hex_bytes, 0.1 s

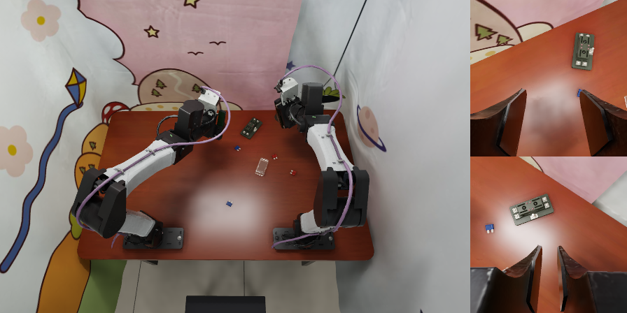R 138 803 571, -46 56 69, 83 0 56, 18. L -84 798 545, 41 46 79, 89 0 -45, 62. Camera 970, -2 89 46, 100 2 0

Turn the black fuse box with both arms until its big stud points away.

7DA7F087883F8497CFEC07C286E8807B58428274E8
